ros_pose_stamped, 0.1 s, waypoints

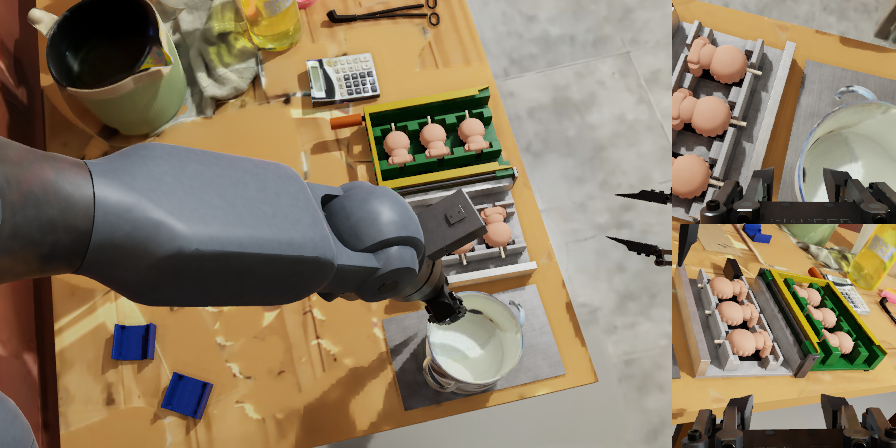R 459 -302 94, 38 77 -52, 90 -18 40, 51. L 358 -91 71, 6 -34 -94, -90 -43 9, 39. Camera 158 -8 868, 35 8 -93, 3 -100 -7
right_pose: {position: {x: 0.4589, y: -0.3016, z: 0.0938}, orientation: {x: -0.608, y: -0.623, z: -0.468, w: 0.150}}
right_gripper: {position: 0.0513}
left_pose: {position: {x: 0.3578, y: -0.0914, z: 0.0709}, orientation: {x: 0.837, y: -0.518, z: 0.118, w: 0.128}}
left_gripper: {position: 0.0385}

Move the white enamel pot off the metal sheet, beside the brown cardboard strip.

right_pose: {position: {x: 0.4460, y: -0.2955, z: 0.0889}, orientation: {x: -0.588, y: -0.631, z: -0.492, w: 0.120}}
right_gripper: {position: 0.0468}
left_pose: {position: {x: 0.3591, y: -0.0926, z: 0.0723}, orientation: {x: 0.838, y: -0.517, z: 0.120, w: 0.125}}
left_gripper: {position: 0.0333}
